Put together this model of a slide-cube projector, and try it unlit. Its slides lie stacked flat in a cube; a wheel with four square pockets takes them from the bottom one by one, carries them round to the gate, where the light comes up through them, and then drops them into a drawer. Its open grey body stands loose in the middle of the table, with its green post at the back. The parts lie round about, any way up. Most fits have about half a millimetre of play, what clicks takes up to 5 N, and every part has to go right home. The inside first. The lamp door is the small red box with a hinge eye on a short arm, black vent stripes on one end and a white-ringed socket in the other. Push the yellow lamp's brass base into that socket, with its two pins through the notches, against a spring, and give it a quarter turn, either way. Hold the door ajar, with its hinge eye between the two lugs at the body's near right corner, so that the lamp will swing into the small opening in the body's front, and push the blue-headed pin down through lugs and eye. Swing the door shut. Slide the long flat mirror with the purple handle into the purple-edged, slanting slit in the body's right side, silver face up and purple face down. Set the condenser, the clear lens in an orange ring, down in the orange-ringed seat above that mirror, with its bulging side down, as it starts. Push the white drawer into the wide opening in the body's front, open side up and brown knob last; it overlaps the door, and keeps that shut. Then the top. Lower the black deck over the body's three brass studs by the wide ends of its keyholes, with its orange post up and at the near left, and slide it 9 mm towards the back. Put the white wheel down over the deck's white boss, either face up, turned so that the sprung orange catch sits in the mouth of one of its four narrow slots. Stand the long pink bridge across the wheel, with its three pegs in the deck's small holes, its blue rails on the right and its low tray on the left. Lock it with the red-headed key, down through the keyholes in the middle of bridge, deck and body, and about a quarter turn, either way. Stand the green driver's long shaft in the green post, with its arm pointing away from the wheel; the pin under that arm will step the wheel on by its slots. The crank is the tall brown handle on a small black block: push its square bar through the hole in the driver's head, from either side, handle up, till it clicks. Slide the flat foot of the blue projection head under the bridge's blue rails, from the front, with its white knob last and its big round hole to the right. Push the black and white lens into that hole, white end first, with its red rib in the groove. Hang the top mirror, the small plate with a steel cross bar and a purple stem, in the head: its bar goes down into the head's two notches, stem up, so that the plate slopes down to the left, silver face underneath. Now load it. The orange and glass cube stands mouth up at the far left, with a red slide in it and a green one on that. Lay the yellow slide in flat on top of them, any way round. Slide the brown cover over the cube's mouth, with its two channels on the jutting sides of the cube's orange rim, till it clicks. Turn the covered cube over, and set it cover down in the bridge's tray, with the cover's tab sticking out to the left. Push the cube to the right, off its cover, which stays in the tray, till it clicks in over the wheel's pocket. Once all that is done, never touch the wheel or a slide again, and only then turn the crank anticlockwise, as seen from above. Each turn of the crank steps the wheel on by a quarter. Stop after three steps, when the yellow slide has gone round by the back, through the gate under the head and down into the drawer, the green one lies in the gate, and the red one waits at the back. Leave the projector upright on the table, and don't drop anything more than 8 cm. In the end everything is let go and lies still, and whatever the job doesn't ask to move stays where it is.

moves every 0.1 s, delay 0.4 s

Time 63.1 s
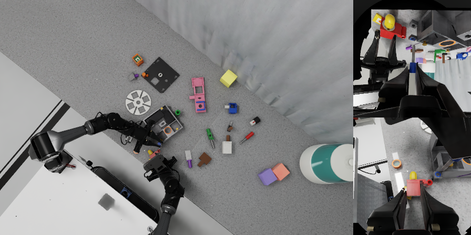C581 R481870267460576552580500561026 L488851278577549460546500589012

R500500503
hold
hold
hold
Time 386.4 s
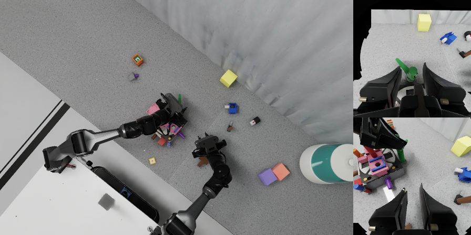C581 R533857290472566570593500537023 L511853322553569550569499428045

R487472476497505501505 L477474497498501504500
R482465466495507501500 L463468501497503507500
R482459455493512501500 L447471509495508510500
R484457449491516501500 L435479518493510512500
R516468467491522501500 L436488519493512512500
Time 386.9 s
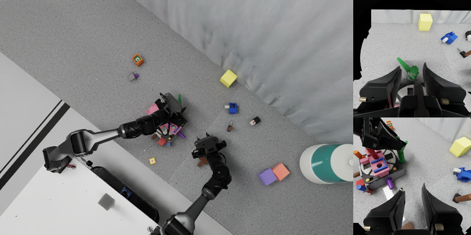C581 R532852288474566570594500535032 L508850321551570549570500428045

R547480488490527501500 L442494516492514510500
R570500508492529501500 L457498508493513506500
R579515517494529500500 L470500502494511504500
R572533527497525500500 L486503497495507502500
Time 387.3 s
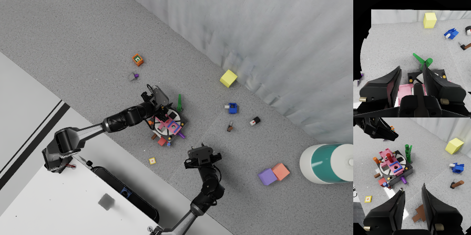C581 R527836274484571568598502521032 L489839327547577542563503423045

R567542535499523498500 L496506494495505501500
R556547541501520496500 L502508493495503500500
R548549545502517495500 L504509493496502500500
R536543542503513494500 L504508493496502500500
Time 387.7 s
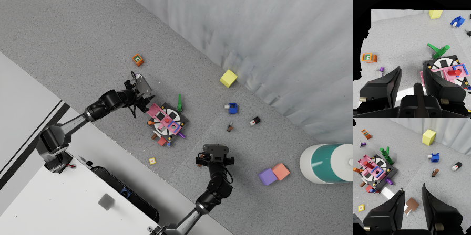C581 R547838278501577564600505493032 L476836332547581535555504417045

R531536537504510493500 L504507494496502500500
R524524526504507492500 L504505495497502500500
R521515518504505492500 L503505497
R517502510504503492500 L502505499
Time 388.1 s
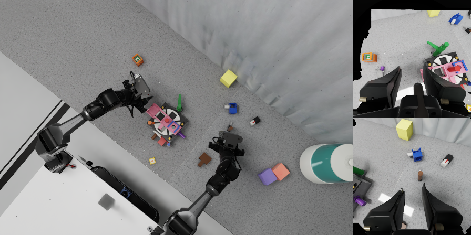C581 R560858290511579561596507474032 L476837331547582533553503416045

R514494505503502492500 L501504499
R512490503503501492500 L500503500
R511489502503501493500 L500501500
R511489502502501493500
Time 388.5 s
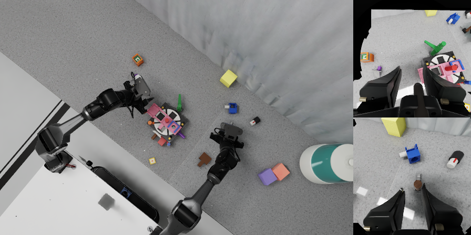C581 R563868297514578561595506470032 L477837330548582531552501415045

R511489501502501493500
R509490501502501494500
R507492501502501495500
R504493500501500497500
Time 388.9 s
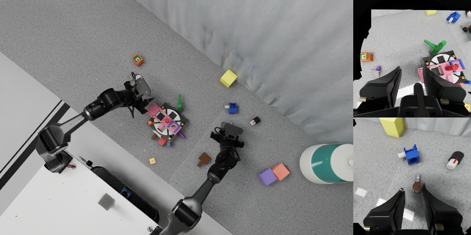C581 R564868297515577561595506469032 L477838330548582530552501415045

R501495500
R500498500
hold
hold
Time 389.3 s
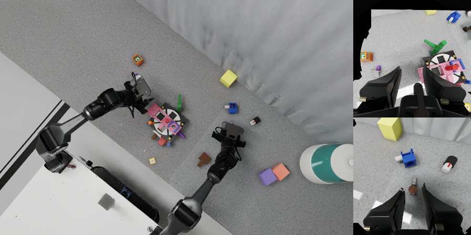C581 R566867298519576562595501469032 L477838330548582530552501415045

hold
R500503502500504500500
R500508505501509500500
R501512506501510500500
R501515506501509500500
R502514505500506500500
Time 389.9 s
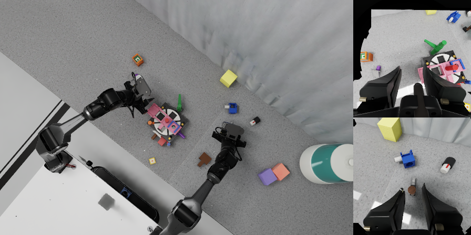C581 R566866298520576562595501468032 L477838330548582530552501415045

R504515504500504500500
R505515502
R505513502
R504510501
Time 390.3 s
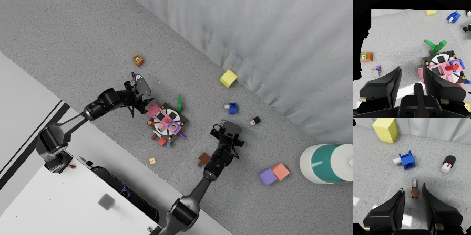C581 R566868300526575561592500460032 L477838330548582530552501415045

R503509500
R503507500
R503507500
R502506500
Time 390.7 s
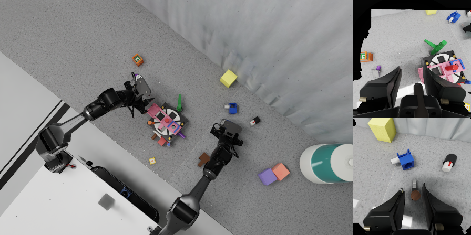C581 R566871300527575560591500459032 L477838330548582530552501415045

R502506500
R501504499
R501503499
hold
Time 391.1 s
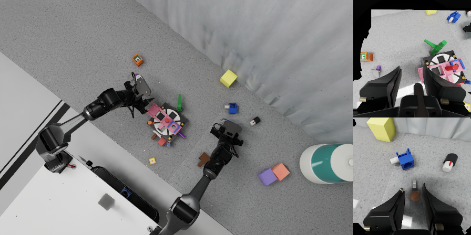C581 R567871301527575560591500459032 L477838330548582530552501415045

hold
hold
hold
R500500500500500500468
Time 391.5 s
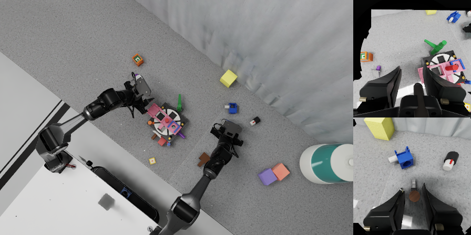C581 R567872300527575560591500458032 L477838330548582530552501415045

R500500500500500500468
R500499500500500500483
R500499500500500500488
R500500500500500500488
R500500500500500500488
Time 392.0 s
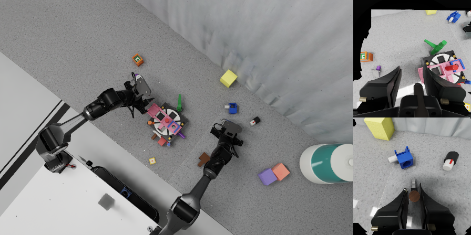C581 R567872300527575560591500458013 L477838330548582530552501415045

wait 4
R499489499
R498479497
R478470500500495500490
R458462504501490500490
R438460509501486500490
R423465512500483500490
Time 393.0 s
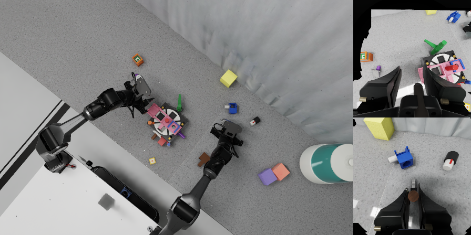C581 R567872300527576559591500458013 L477838330548582530552501415045

R418470512500482501490
R418472510500482501490
R418472510500482502490
R420472509499482502490
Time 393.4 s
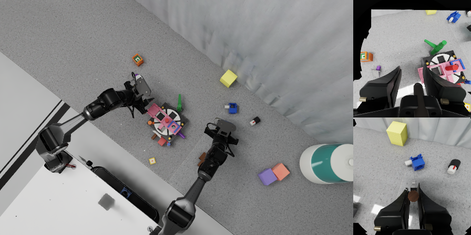C581 R552860302521575563595499468013 L477838330548582530552501415045

R428481508499484502490
R435488507500485501490
R459503504500491501490
R478517501500495501490
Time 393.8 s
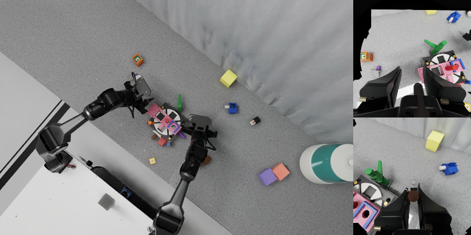C581 R526851306508575566599500488013 L477838330548582530552501415045

R492517500
R497510501
R497501502
R497499503
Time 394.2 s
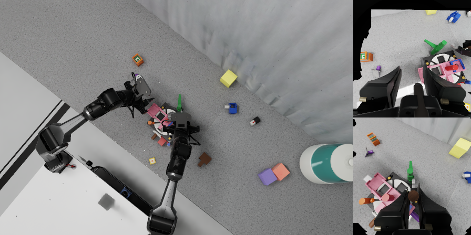C581 R510849308500575566600500500013 L477838330548582530552501415045

R497499502
R497499502
R497499502
R498500501
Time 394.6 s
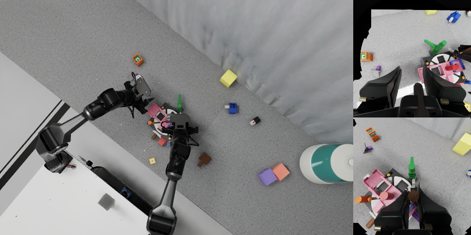C581 R510852308500575566600500500013 L477838330548582530552501415045

hold
hold
hold
hold
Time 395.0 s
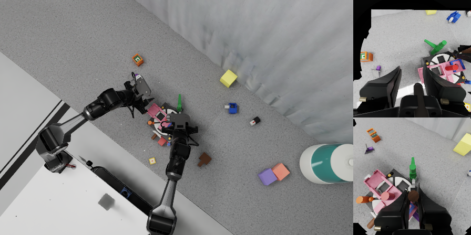C581 R510852308499575566600500500013 L477838330548582530552501415045

R499503501
R500505503
R500508504
R500510504
R500511504
R500510504
R500508504
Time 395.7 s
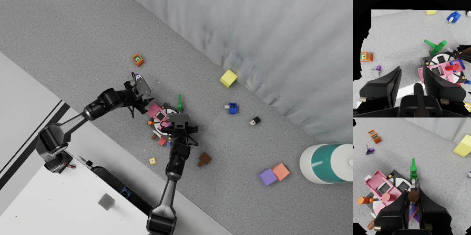C581 R510852309499574567600500501013 L477838330548582530552501415045

R500506504
R500503503
R501501502
hold
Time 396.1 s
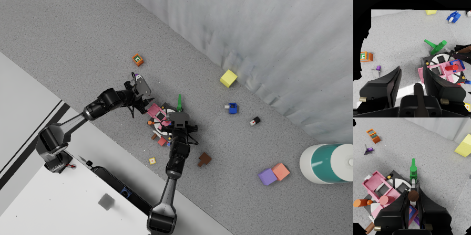C581 R509854310499575567600500501013 L477838330548582530552501415045

hold
hold
hold
hold
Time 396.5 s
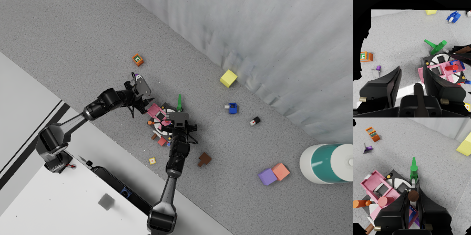C581 R509855310499575566600501501013 L477838330548582530552501415045

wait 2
R500500501
R500500502
R500500502
R500499501
R499500500
R499502500
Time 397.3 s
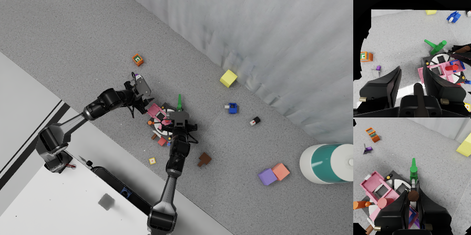C581 R509855311499575567600500501013 L477838330548582530552501415045

R499501500
R499500500
R500500502
R500500502
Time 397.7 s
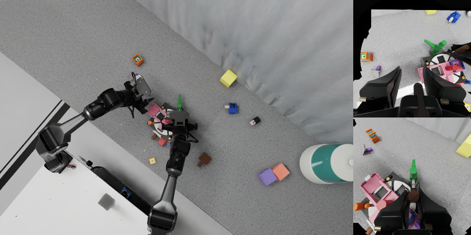C581 R510855312499574567600500501013 L477838330548582530552501415045

hold
hold
hold
hold
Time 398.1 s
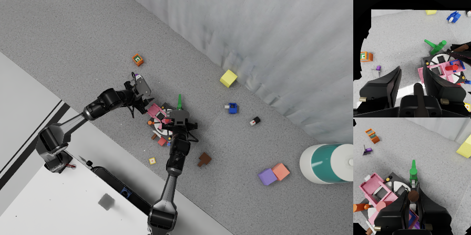C581 R510855313499574567600500501013 L477838330548582530552501415045

hold
hold
hold
hold
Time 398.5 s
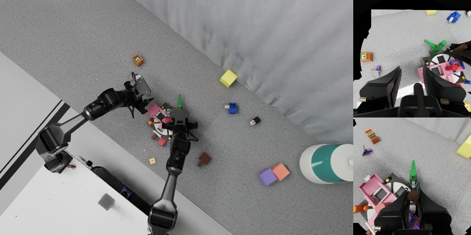C581 R510855313499575567600500501013 L477838330548582530552501415045

hold
R499499502
R499499505500501499490
R500499507
R501500508
R501500509
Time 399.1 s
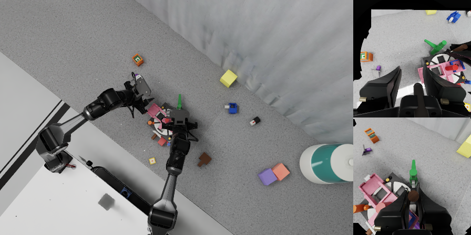C581 R510855313499575566600500501013 L477838330548582530552501415045

R500500510
R500499509502501500490
R500499508
R500499507
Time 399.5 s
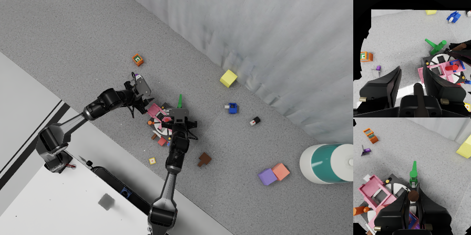C581 R510855314500576565600500500013 L477838330548582530552501415045

R501499507
R501499506
R501499504
R500499503
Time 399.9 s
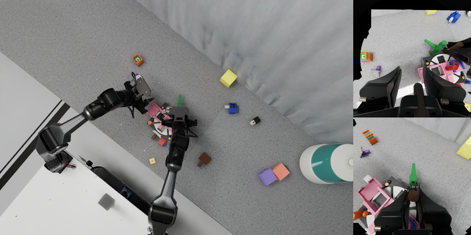C581 R510855316500575566600500499013 L477838330548582530552501415045

R500499502
R500499502
R500499502
R500499502
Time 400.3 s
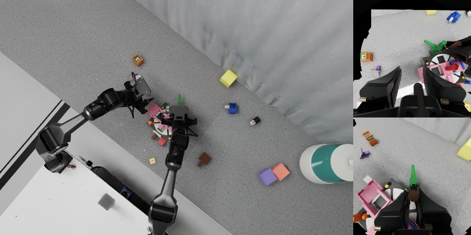C581 R510855317501575566600500499013 L477838330548582530552501415045

R500499502
R501499502
R501499502
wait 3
R500500500500500500514
R500500499500500500510
R500500499500500500508
R499502496
R499503495
R499503495
R499503495
R499503495
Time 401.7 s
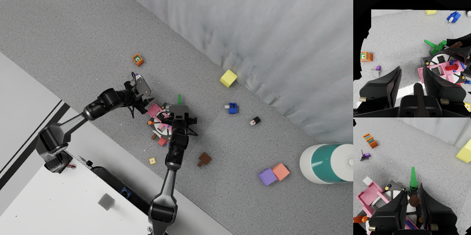C581 R510854318501574568600499499023 L477838330548582530552501415045

R499502496
R500501497
R500499498
R500499499
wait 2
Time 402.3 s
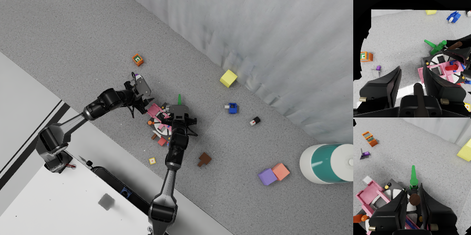C581 R509855317501575566600500499023 L477838330548582530552501415045

hold
hold
R501495491500500500510 L493492496500501499500
R501490482500500500510 L486485492501503499500
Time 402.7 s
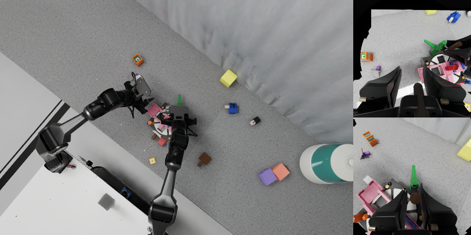C581 R509855317500575566600500499023 L477838330548582530552501415045

R499479466500505503505 L474473482502507498500
R498471456501509506500 L465464474502510497500
R497466455503520513500 L485473458502517498500
R499465458504529518500 L508486445501523499500
R518474475505535522500 L530521459499523502500
R535482491505536523500 L540548478497520504500
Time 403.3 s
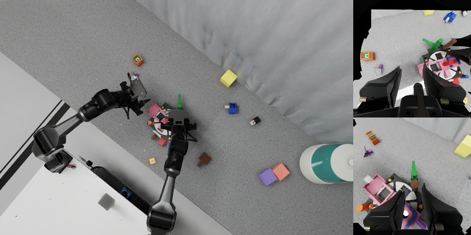C581 R508849307501575566600502496032 L471831326551581529547501412045

R557493508506535523500 L537558497497513504500
R572498518506533522500 L533558505497509503500
R580505523507531521500 L524543504497506501500
R579509525507530521500 L518530503498504500500
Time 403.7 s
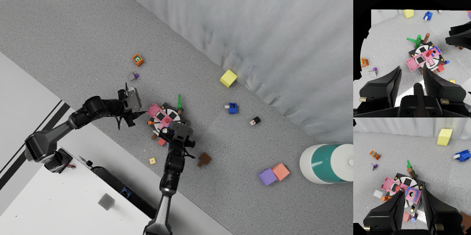C581 R511837296509572569590524463032 L475830314557580518526503403045

R575517526509531522500 L510516501
R572523527510532523500 L505507499
R558539531512532523500 L503503497
R545552535513532523500 L502501496
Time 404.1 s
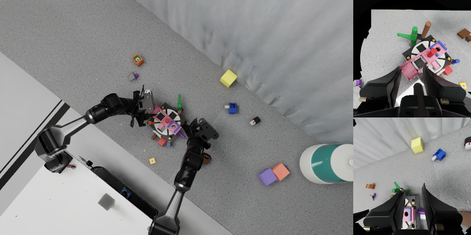C581 R536835301520570569562545436032 L483847316555583511517502402045

R529555535513528518500 L502501496
R521550533512524514500 L502502496
R513534526509514507500 L501502497
R509523520506507502500 L501501498
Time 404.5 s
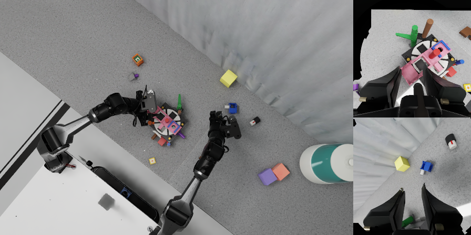C581 R555848310527570567521563426032 L484848316555583511516502401045

R505508513504502498500
R505496509504500496500
R505489506504500496500
R504489505503499496500
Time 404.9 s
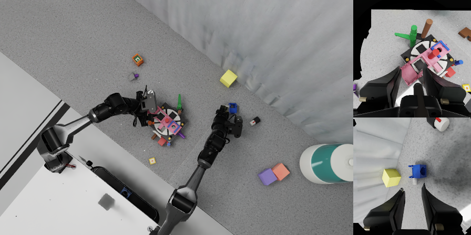C581 R560866317531570565495569428032 L484849316555583510517501401045

R504489504503499496500
R503489504503499496500
R503491504502499497500
R502493503502500497500
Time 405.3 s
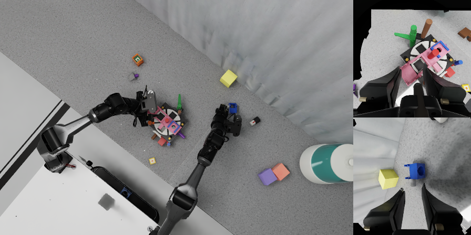C581 R560868318532569565494570429032 L484849315555583510517500401045

R501495501
hold
hold
hold
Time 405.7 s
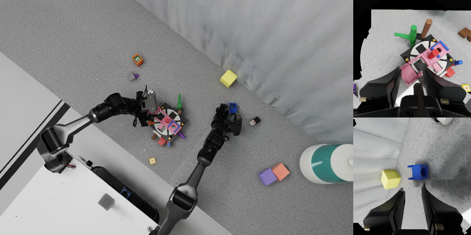C581 R561866319533567567496572430032 L484849315555583510517500401045

hold
hold
hold
hold
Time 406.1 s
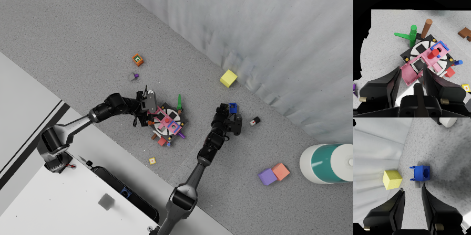C581 R561866319534566567497572431032 L484849315555583510517500401045

hold
R502505503499499500500
R504509505
R505513507
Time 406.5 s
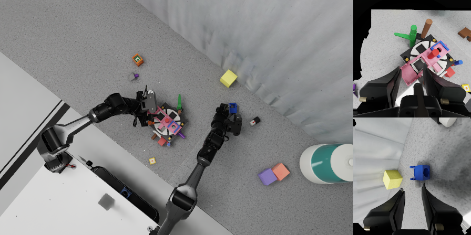C581 R561866319534566567497572431032 L484849315555583510517500401045

R505517507
R504517506
R503514505
R503509504
R503506505
R502503504
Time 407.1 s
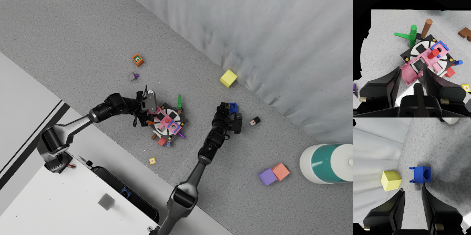C581 R562869321534566567497572430032 L484849315555583510517500401045

R501502502
R501502501
R501502501
R501502501
